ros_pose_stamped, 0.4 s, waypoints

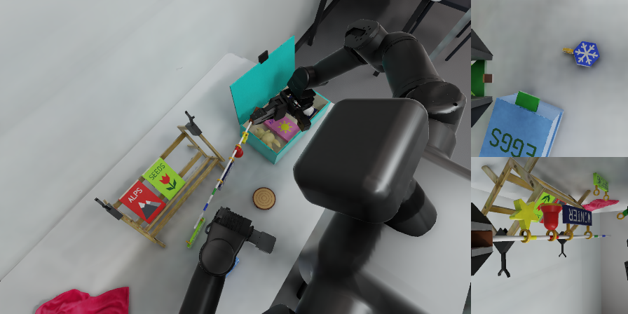R 392 -277 200, 43 90 0, 0 0 100, 18. L 246 103 132, 14 2 -99, -22 98 -2, 39. Camera 135 202 989, 26 -35 -90, -81 -58 0
right_pose: {position: {x: 0.3916, y: -0.2771, z: 0.1999}, orientation: {x: 0.156, y: 0.690, z: 0.690, w: 0.157}}
right_gripper: {position: 0.0181}
left_pose: {position: {x: 0.2460, y: 0.1030, z: 0.1317}, orientation: {x: -0.111, y: 0.991, z: 0.000, w: 0.071}}
left_gripper: {position: 0.0391}

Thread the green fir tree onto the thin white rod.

right_pose: {position: {x: 0.3921, y: -0.2777, z: 0.2002}, orientation: {x: 0.156, y: 0.690, z: 0.690, w: 0.157}}
right_gripper: {position: 0.0000}
left_pose: {position: {x: 0.2796, y: 0.1778, z: 0.1672}, orientation: {x: -0.083, y: 0.946, z: 0.024, w: 0.312}}
left_gripper: {position: 0.0289}
